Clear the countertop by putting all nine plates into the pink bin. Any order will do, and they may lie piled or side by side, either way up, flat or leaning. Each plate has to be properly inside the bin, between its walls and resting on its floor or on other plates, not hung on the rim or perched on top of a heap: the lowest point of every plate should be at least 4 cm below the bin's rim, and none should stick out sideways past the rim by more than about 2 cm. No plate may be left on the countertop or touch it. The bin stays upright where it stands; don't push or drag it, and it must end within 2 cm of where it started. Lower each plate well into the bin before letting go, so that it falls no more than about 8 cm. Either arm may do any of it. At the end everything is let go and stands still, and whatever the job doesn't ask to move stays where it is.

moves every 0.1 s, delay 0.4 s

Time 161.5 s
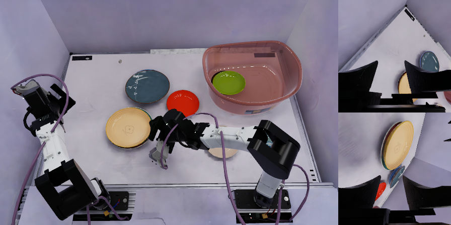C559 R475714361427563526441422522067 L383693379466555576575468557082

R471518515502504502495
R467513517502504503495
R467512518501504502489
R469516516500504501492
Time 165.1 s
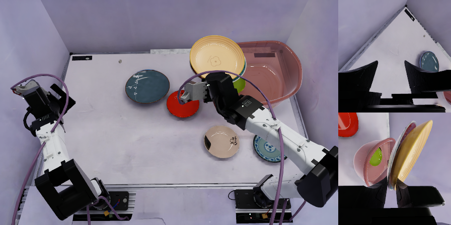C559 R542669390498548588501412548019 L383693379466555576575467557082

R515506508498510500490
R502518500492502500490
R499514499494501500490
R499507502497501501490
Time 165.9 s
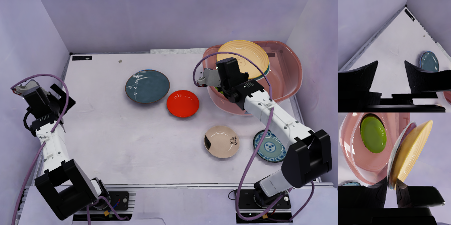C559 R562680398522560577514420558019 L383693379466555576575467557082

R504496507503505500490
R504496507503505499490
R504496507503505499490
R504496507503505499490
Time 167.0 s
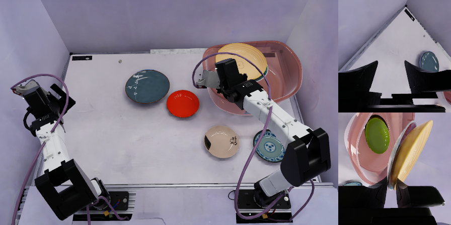C559 R561683398522562575514422560019 L383693379466555576575467557082

R503486504505502500490
R503486504505502500490
R502486504505502500490
R514480511512509499490
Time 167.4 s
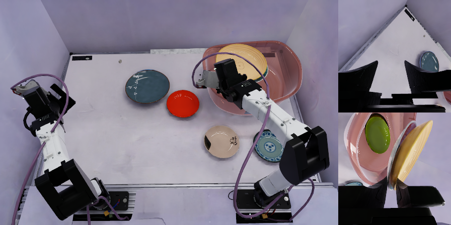C559 R562684398523562575515422560019 L383693379466555576575467557082

R526475518519516498490
R541488524520523498490
R553505527518529498490
R559527526508531499490
R558540524499530501490
R545550520488525508490
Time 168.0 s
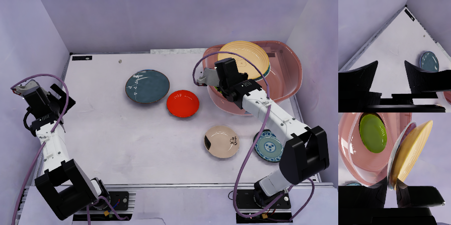C559 R564681400528557578517418554019 L383693379466555576575467557082

R533549518482520515490
R521539511482515518490
R513536503482511518490
R508530496484508514490
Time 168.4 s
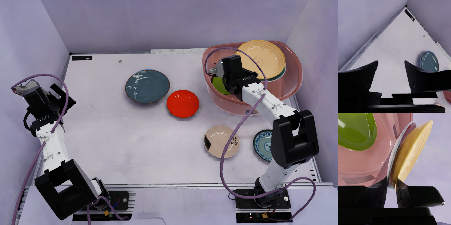C559 R580693408549555568530416546019 L383693379466555576575467557082

R505524494486506510490
R502522490488503507540
R500522488490501506540
R498521483489500505537
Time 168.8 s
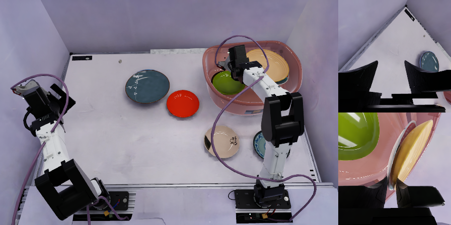C559 R588705415550571550549429551019 L383693379466555576575467557082

R496526480487499505500
R492519467485499503500
R487512455484500500500
R478487458487496500500
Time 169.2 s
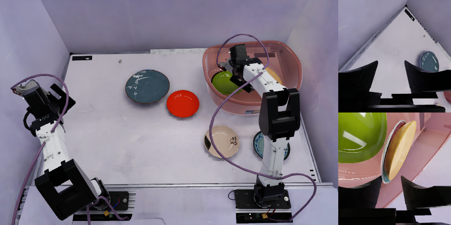C559 R588711415546577543555437555057 L383693379466555576575467557082

R470458466492493501500
R457430480497486502500
R450413489501481503500
R441420491501477502500
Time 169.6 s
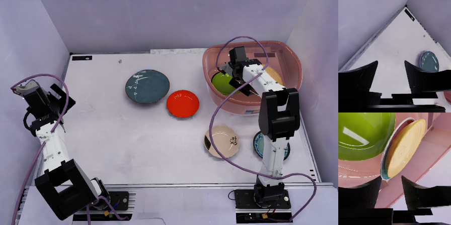C559 R587715410545581537556442559059 L383693379466555576575467557082

R437437485498475500500
R431459481494473497500
R428473480494472495500
R421487485497471496505
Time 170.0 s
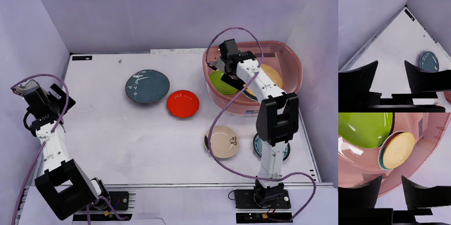C559 R573697410539580546549440563059 L383693379466555576575467557082

R416500491500471496505
R418516490501470497505
R418526490503469498500
R422542488503470498500
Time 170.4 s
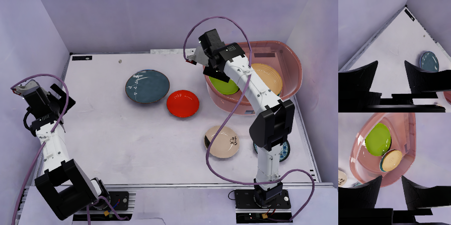C559 R547678409523576561530435569061 L383693379466555576575467557082

R424546487503470499500
R423548489505470501500
R421552492505469501500
R422555492505469501500
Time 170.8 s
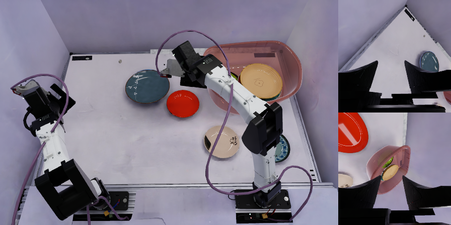C559 R524684407509573567510432573065 L383693379466555576575467557082

R422558491504469500500
R431558489503472499500
R439554487502474499500
R456543488500480499500
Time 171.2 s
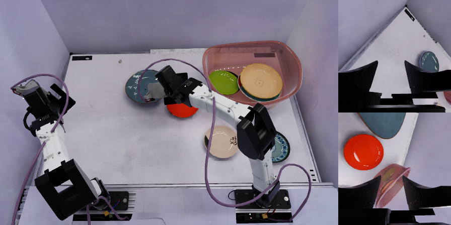C559 R499700402489569571488428568065 L383693379466555576575467557082

R469535490499485498500
R484510497501492500500
R493490503503498502500
R497489503502499502500
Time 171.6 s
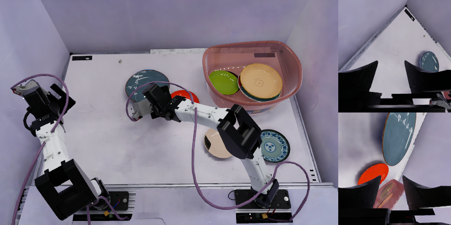C559 R481715400473567570473425561065 L383693379466555576575467557082

R498491501
R497492499
R497493498
R497493498
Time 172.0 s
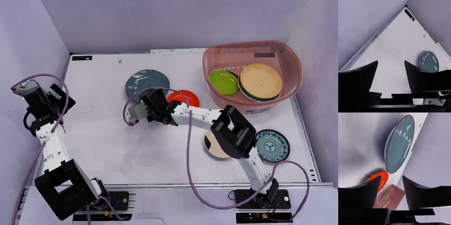C559 R478716401469564570473424558065 L383693379466555576575467557082

R497493498
R497493498
R497493498
R498493499
R498494499
R499495498
R499496498
R499496498
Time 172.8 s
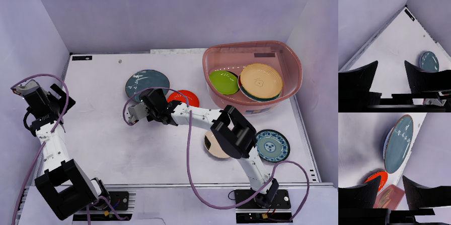C559 R477716401469564571473423558065 L383693379466555576575467557082

R500496498
R499496498
R499495498
R499495498
R500495499
R500496499
R500496498
R499496498
R499512498499497499500
R499528498499497498500
R492530506500496500500
R488535513499495500500
R487542517497495498500
R488542521497495497500
R491536524497497497500
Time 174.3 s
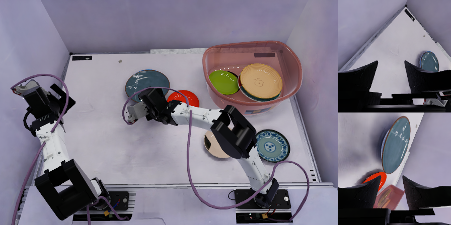C559 R476714402467561572474421556065 L383693379466555576575467557082

R494534524496497496500
R495534524495498496489
R497537522494498494489
R499540518493498494488
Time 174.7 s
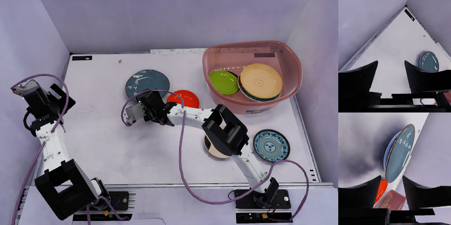C559 R472723406466562571472422555065 L383693379466555576575467557082

R501540516493498494495
R505536508493498494500
R507531503494499495500
R507523499495499496460
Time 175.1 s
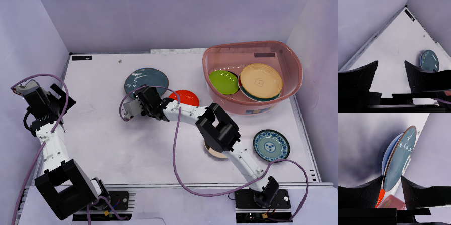C559 R468727414465561571472421555054 L383693379466555576575467557082

R506518499496500497460
R506515499497500497462
R506515498497501497471
R509484504503506501471
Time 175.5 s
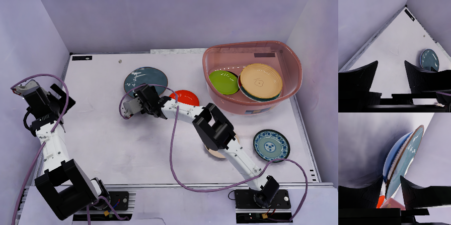C559 R467731418466563570471422556045 L383693379466555576575467557082

R512454510508511505471
R524427512512517507490
R534401513516521510490
R547383510517524511490
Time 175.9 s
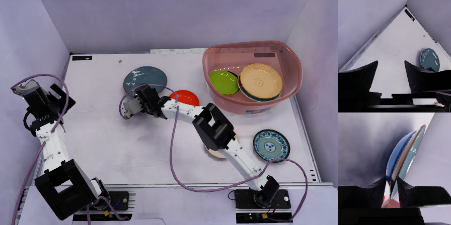C559 R467731418466563570471422556030 L383693379466555576575467557082

R558375507517526511490
R568374503516528510490
R574382501513529508490
R580401496509529505490
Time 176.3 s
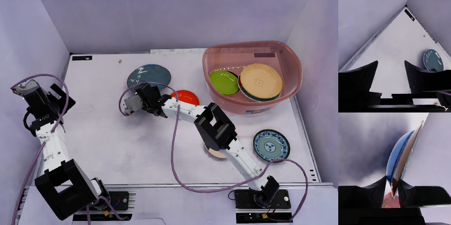C559 R472723419474560576476420555029 L383693379466555576575467557082

R582414492506529503490
R588424489505530502490
R592429487505531502490
R599447486504533501490
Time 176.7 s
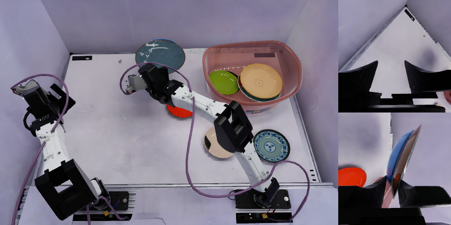C559 R486690420487547587495412547029 L383693379466555576575467557082

R603463485502534499490
R605480484501534499490
R604492484501533499490
R595501483501530499490
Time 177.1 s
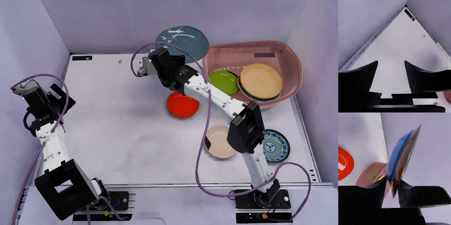C559 R507673419508546588506411546029 L383693379466555576575467557082

R586504484501527498490
R564499486502521499490
R547495488503516499490
R520508492498507500490
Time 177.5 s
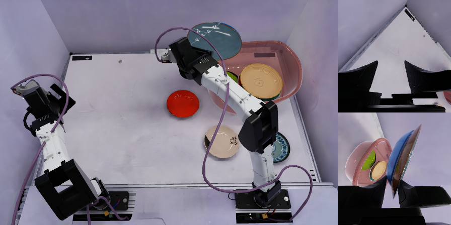C559 R535669417533548582519412544029 L383693379466555576575467557082

R500524494492500502490
R497522495492498501490
R498520495493499500490
R501515496495500499490
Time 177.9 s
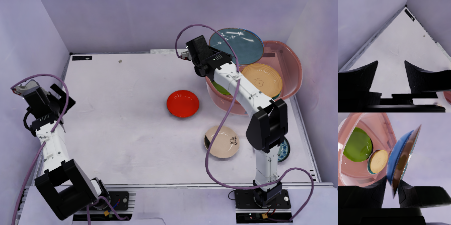C559 R551673416546550573527413542029 L383693379466555576575467557082

R503513496496501498490
R504512497497501497490
R504512497497502497490
R504511497497502497490
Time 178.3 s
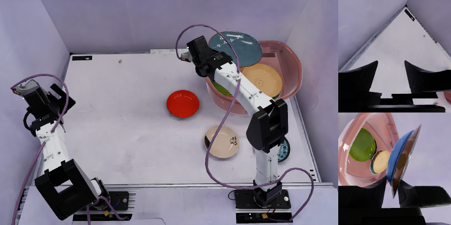C559 R550676415543554572529416546029 L383693379466555576575467557082

R504510497498502497490
R504510497498502497490
R503510497498502497490
R504510497498502497490
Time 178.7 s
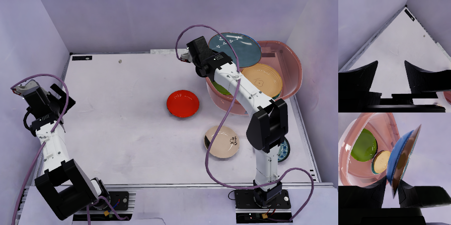C559 R550676415542555572529417547029 L383693379466555576575467557082

R504510497498502497490
R504510497498502497490
R504510497498502497490
R504510497498502497490
R504508498498502497490
R503504499
R502502499
R502501499
R503501499
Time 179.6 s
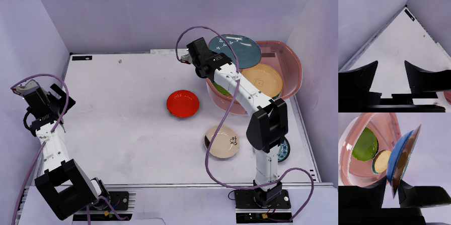C559 R550678414543556571528417548029 L383693379466555576575467557082

R503501500
R503501500
R503501499
R503501499
R503501499
R503501499
R503501499
R515495500505506497490
R528490501510511496490
R545500502511517497490
R560506504512521499490
R571523505508524500490
R573538505504524501490
